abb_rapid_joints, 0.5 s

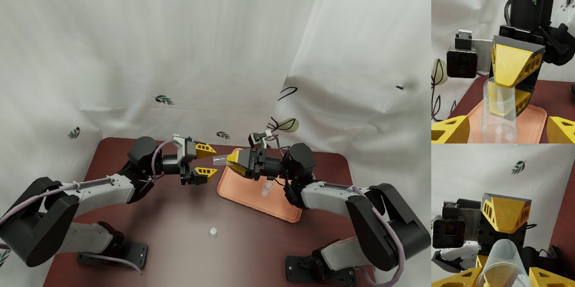R joints 28 85 27 60 -57 82, 234 -23 229, 8 100 3, 18 2 -98, 30. L joints -31 75 25 50 51 0, 221 29 234, 15 -99 0, -99 -15 0, 52. Camera -138 4 871, 55 3 -83, 8 -100 2
T_ROB_R: MoveAbsJ [28.1,84.8,27.1,60.5,-56.9,82.2], vmax, fine, tool0;
T_ROB_R: g_MoveTo 30.1;
T_ROB_L: MoveAbsJ [-30.6,74.8,24.5,50.5,51.1,-0.4], vmax, fine, tool0;
T_ROB_L: g_MoveTo 51.7;

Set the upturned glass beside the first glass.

T_ROB_R: g_MoveTo 28.5;
T_ROB_L: MoveAbsJ [-31.9,77.4,25.2,52.0,48.5,-0.6], vmax, fine, tool0;
T_ROB_L: g_MoveTo 36.6;
